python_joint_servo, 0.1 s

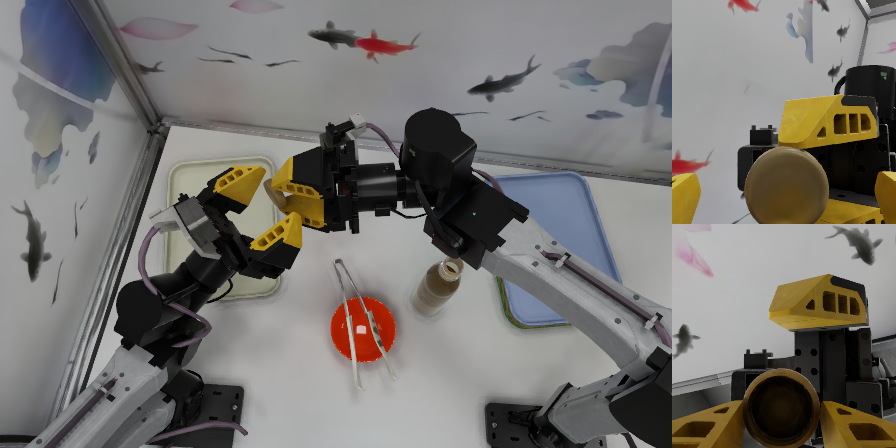R joints 48 96 85 4 -48 97, 233 130 375, -10 99 -8, -20 -10 -98, 35. L joints -26 43 19 53 18 -25, 229 145 370, 62 -63 47, -78 -59 22, 85. Camera -24 60 874, 40 1 -91, 6 -100 2
right.servo_j([0.831, 1.668, 1.480, 0.062, -0.830, 1.685])
right.gripper.move(0.035)
left.servo_j([-0.445, 0.744, 0.331, 0.929, 0.316, -0.429])
left.gripper.move(0.085)

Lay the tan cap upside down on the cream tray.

right.servo_j([0.826, 1.668, 1.479, 0.061, -0.833, 1.682])
right.gripper.move(0.000)
left.servo_j([-0.434, 0.749, 0.333, 0.919, 0.354, -0.423])
